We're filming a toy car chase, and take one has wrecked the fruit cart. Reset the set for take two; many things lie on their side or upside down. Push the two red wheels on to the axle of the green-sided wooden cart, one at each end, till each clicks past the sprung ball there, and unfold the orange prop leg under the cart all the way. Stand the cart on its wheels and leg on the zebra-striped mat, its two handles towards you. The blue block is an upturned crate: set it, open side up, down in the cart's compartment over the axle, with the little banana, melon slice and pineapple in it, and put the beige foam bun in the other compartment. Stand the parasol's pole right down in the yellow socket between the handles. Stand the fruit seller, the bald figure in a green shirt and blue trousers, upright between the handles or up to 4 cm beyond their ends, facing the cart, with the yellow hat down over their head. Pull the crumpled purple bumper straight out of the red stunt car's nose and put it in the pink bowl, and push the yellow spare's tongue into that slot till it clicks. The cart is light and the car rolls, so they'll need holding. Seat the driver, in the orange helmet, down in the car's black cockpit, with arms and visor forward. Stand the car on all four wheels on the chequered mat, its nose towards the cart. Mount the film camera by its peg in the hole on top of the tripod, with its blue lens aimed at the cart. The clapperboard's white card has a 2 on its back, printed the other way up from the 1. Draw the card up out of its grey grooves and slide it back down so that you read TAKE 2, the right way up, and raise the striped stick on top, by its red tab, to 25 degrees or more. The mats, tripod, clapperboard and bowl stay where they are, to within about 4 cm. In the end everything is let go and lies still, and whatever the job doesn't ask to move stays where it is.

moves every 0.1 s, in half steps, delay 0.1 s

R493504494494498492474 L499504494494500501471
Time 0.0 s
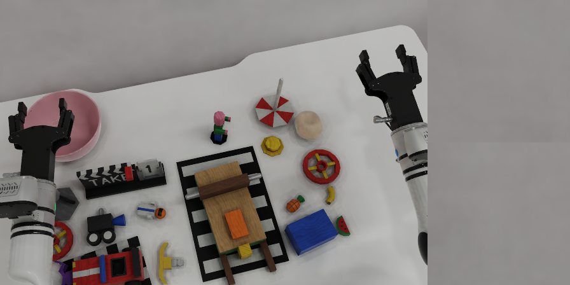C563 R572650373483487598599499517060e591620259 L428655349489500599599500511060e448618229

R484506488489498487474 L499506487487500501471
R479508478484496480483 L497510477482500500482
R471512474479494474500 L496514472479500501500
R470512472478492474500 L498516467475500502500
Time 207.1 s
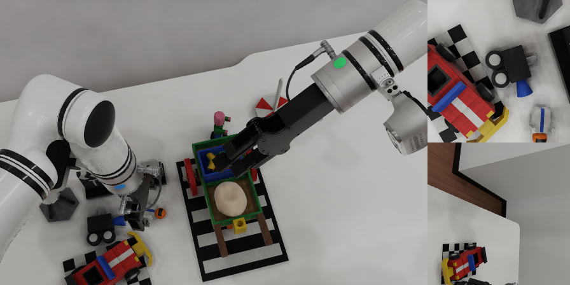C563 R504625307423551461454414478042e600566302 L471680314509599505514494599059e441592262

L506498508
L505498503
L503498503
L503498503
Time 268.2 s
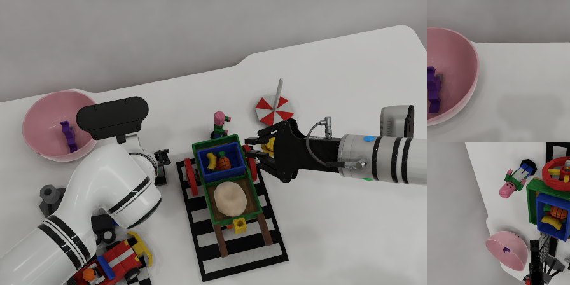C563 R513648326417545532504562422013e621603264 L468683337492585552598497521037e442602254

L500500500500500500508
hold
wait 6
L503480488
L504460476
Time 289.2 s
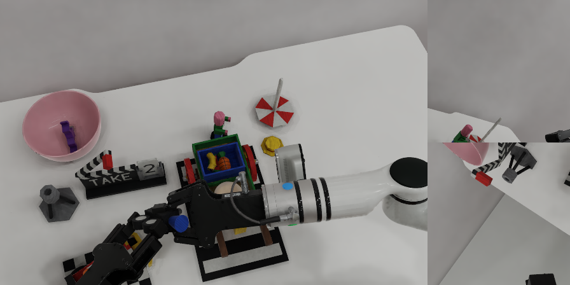C563 R480645296401513492514562423023e596616266 L478644295557509582566436461051e452613184

L500498500500500500460
hold
hold
hold
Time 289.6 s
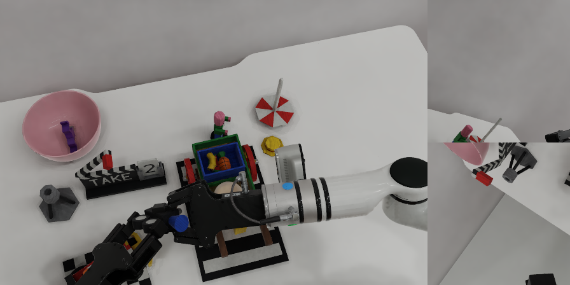C563 R480645297401513492514562423023e596616266 L478644295556509582566436461051e452613184

hold
R500500500500500500514
R500500500500500500513
R500500500500500500512
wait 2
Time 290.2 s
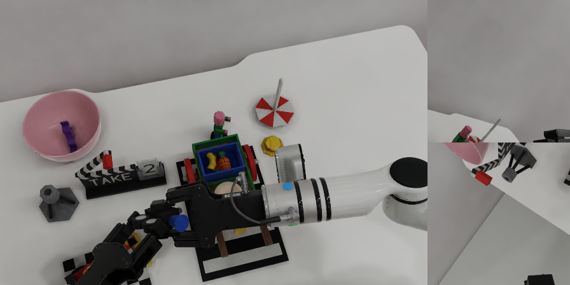C563 R480645296401513492514562423036e596616266 L478643295557508582566436461051e452613183

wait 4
R524496502
R547494503
R558492506
R551490502
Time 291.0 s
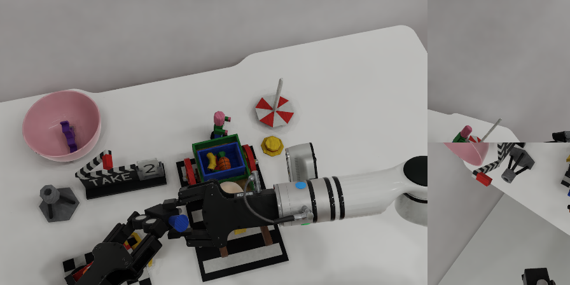C563 R486644296401513492515562423036e599616265 L478643295557508582566436461051e452613183

R541488500
R533492500
R524494502
R520494501
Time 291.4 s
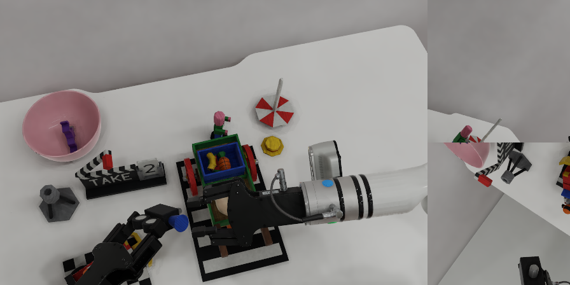C563 R493642296401513492515562423036e605614263 L478643295557508582566436461051e452613183

R518494500
R518494500
R516494500
R516494500
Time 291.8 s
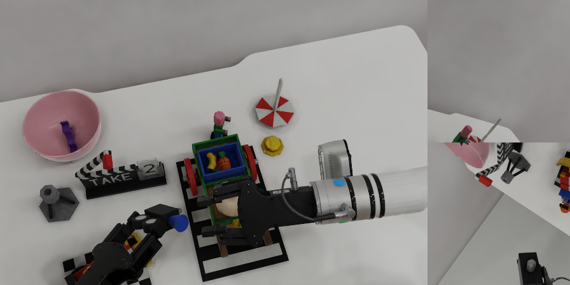C563 R496641296401513492515562423036e607613262 L478643295557508582566436461051e452613183

R516494500
R510496500
R504498501
hold
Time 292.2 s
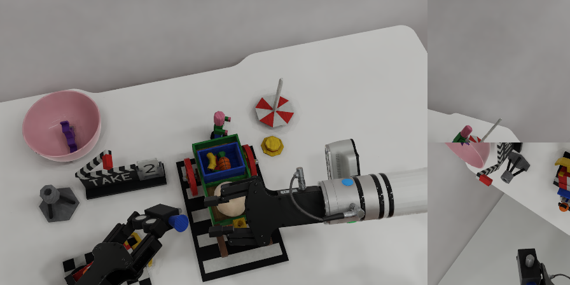C563 R498640296401513492515562423036e609613261 L478643295557508582566436461051e451613183

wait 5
L483504502494498507490
L464506504491494512490
L443506507487492521490
L432508508481490526490
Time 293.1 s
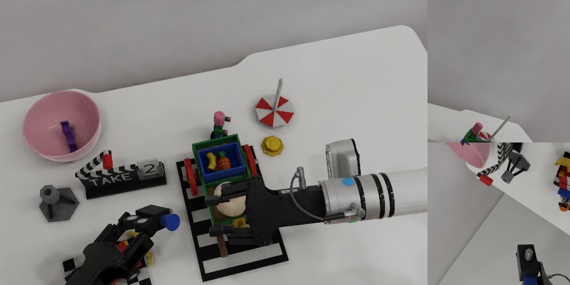C563 R498640296401513492514562423036e609613261 L472645296553519583571438468051e447610181

L426506509480490530490
L426506507480492530490
L455502506489498520490
L457502508488498522490
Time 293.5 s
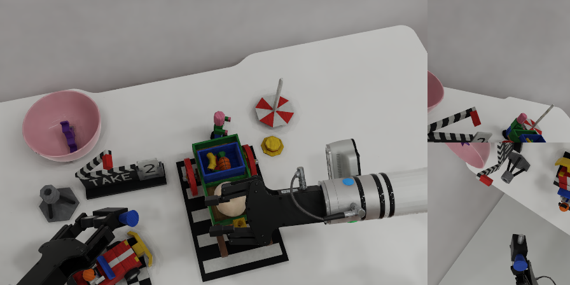C563 R498640296401513492514562423036e609613261 L459647297543537582582447481051e437604179

L442508511482494524490
L456500510491498520490
L465506516489500520490
L453520524480496522490
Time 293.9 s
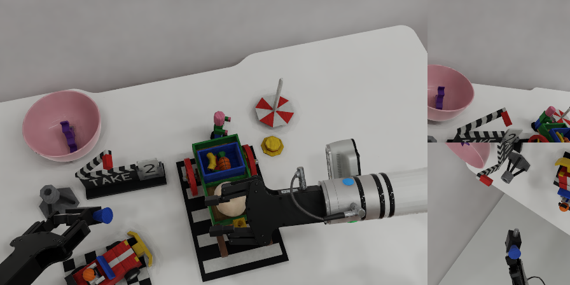C563 R498640296401513492514562423036e609613261 L450649298534551579589456490051e427597181

L445520538482498531490
L453526542483498529490
L460530548481500528490
L459534550479498526490
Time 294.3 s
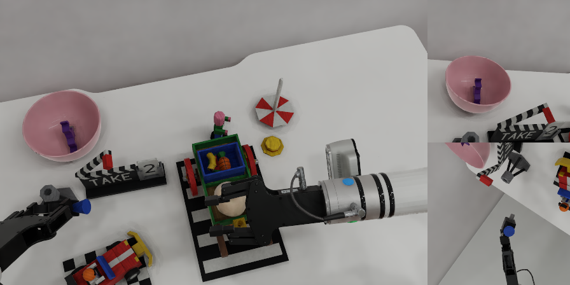C563 R498640296401513492514562423036e609613261 L439655304521567571596471499051e417593193

L460530554482498524490
L463528549483498520490
L480518532489500512490
L484516525489500510490
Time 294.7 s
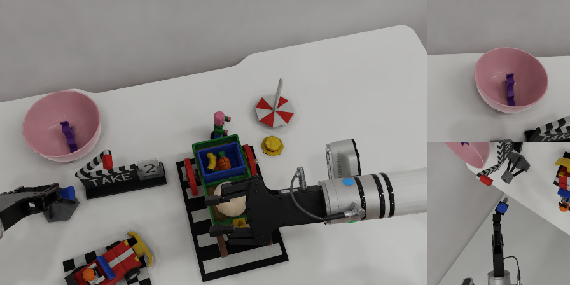C563 R498640296401513492514562423036e609613261 L430662314508579561599487505051e414596211

L482518522489498510490
L486514525491498510490
L489512520492500508490
L494508515495500505490
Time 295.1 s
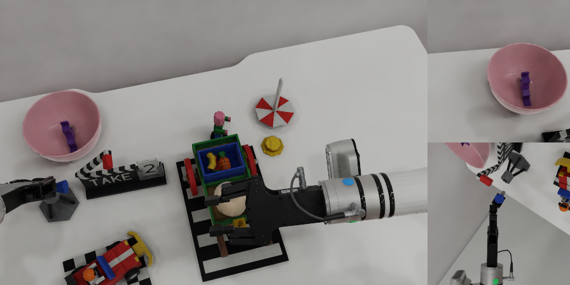C563 R498640296401513492514562423036e609613261 L427665317502583556600493507051e415596219

L495506513495500505490
L495508511495500505490
L495506513497500503490
L493508511495500503490
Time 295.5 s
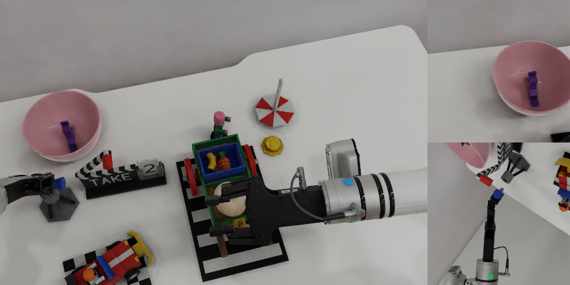C563 R498640296401513492514562423036e609613261 L425667320498585553600497508051e415595224

L493508511495500505490
L500502508
L503500503
hold
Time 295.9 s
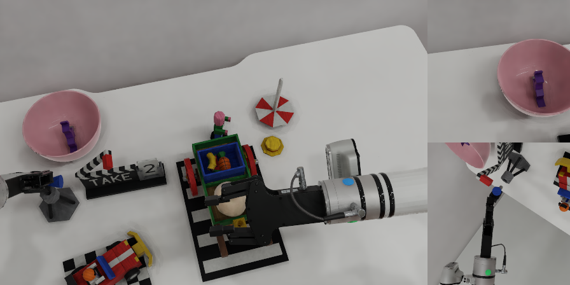C563 R498640296401513492514562423036e609613261 L424668321496586551600499508051e416595227

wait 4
L505504503
L507510506
L505508505498498500490
L501508504
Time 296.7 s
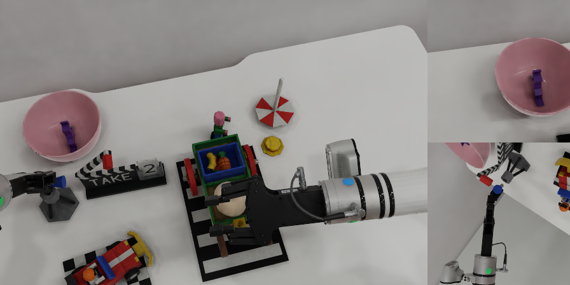C563 R498640296401513492514562423036e609613261 L424669321496586550600499508051e416596228

L501512502
L500512500
L500512500
L498514500
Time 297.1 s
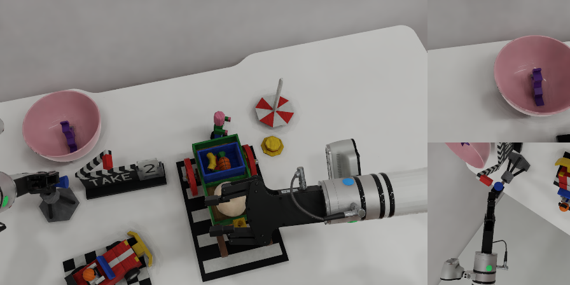C563 R498640296401513492514562423036e609613261 L425671322496586550600500508051e417596229

L499512498
L499512498
L498514500
L499514498
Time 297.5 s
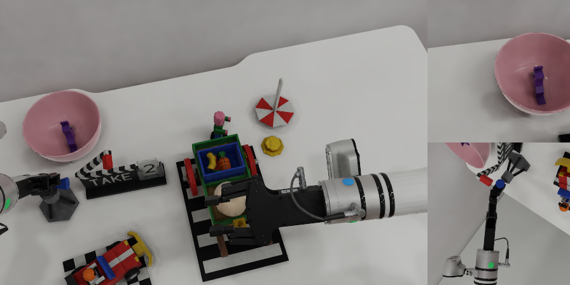C563 R498640296401513492514562423036e609613261 L425673322496586550600500508051e418597228

L500512500
L500514500
L500512500
L498506500
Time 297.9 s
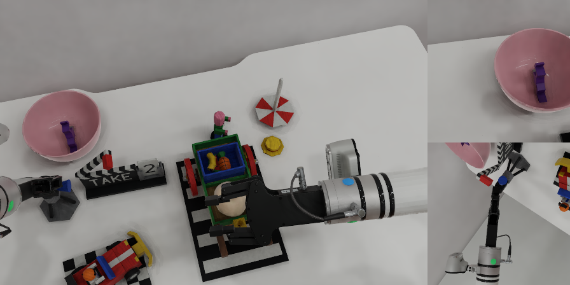C563 R498640296401513492514562423036e609613261 L425675322496587550600500509051e419598228

L499502498
hold
hold
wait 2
L500500500500500500514
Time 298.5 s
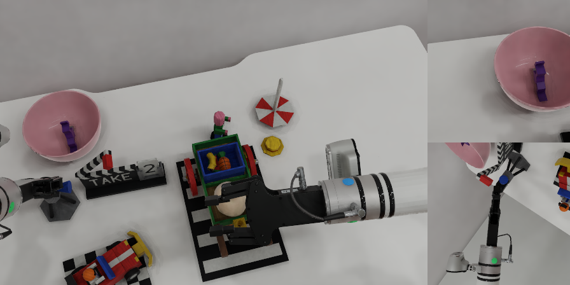C563 R498640296401513492514562423036e609613261 L425676322496587550600499508051e419599228

L500500500500500500510
L500500500500500500508
hold
hold
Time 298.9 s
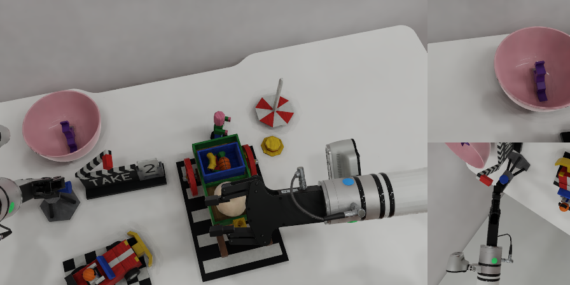C563 R498640296401513492514562423036e609613261 L425676322496587550600499508059e419599228

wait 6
R501502506507498496500 L499488494
R501506513515496491500 L501476488
R501506523522494485500 L500468482
R502506527528492480500 L499466479
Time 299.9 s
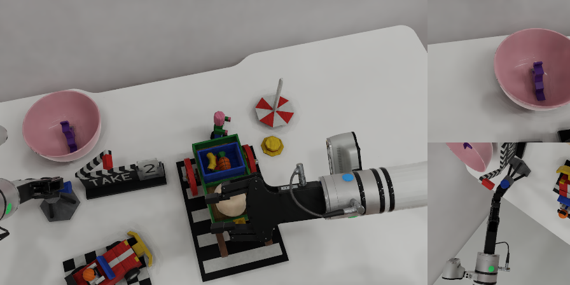C563 R499642299402520491520567428036e610610265 L425672320496587550600499508059e417597226

R500506527530488478500 L498470483
R500506527530488478500 L499474487
R500506527530486478500 L500486492
R500508527530484478500 L499496496
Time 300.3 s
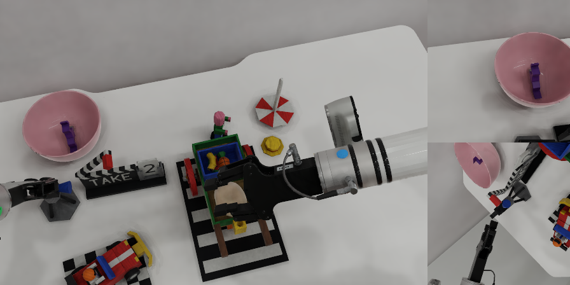C563 R499643304408537490536576445036e611604275 L425667317496586550600500508059e415596224

R500508527530484478500
R500508527530484478500
R500506527528482478500
R501508529528480480500
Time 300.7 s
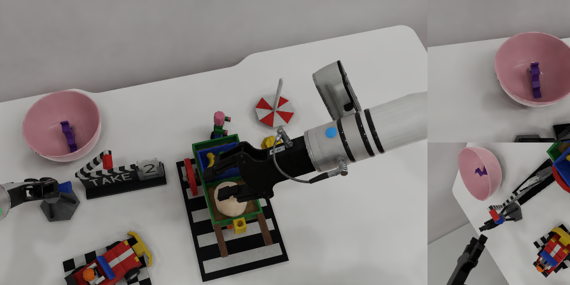C563 R500645310415551489551578463036e610597283 L425667317496587550600500508059e415596224

R503510530528482480500
R503514530528484478500
R504514528532486479500
R504514528531486481500
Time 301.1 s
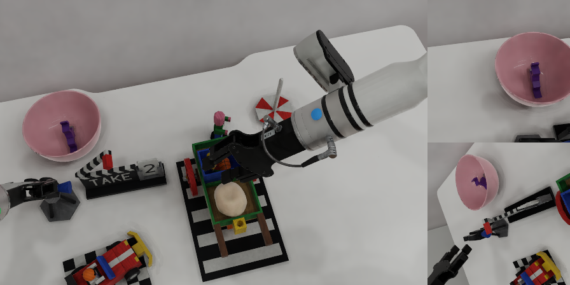C563 R500647316425565491566574485036e605589292 L425667317496587550600500508059e415596224

R504514526531486481500
R504514528530488478500
R502514525530486478500
R502514525530484478500
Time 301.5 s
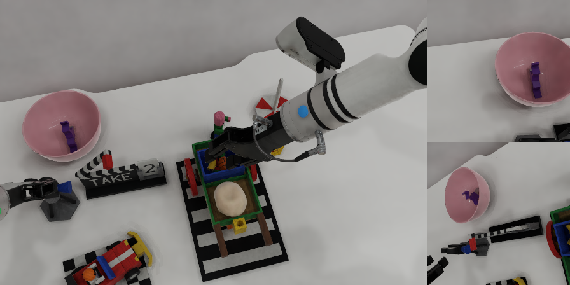C563 R502651322436577500576564506036e602583297 L425667317496587550600499508059e415596224

R504516528530484478500
R505516530528484478500
R505518532528486478500
R504522536530486478500
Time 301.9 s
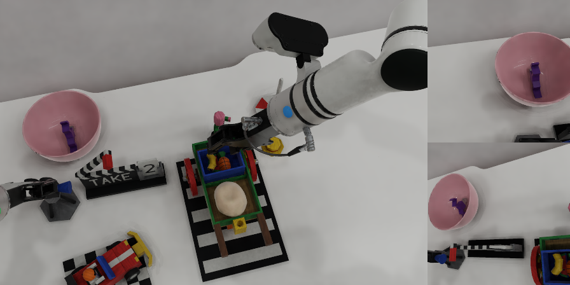C563 R503654329448584511584548526036e596578301 L425667317496587550600499508059e415596224

R505526538530486478500
R506526543528488478500
R509532546528488476500
R510536544526488478500
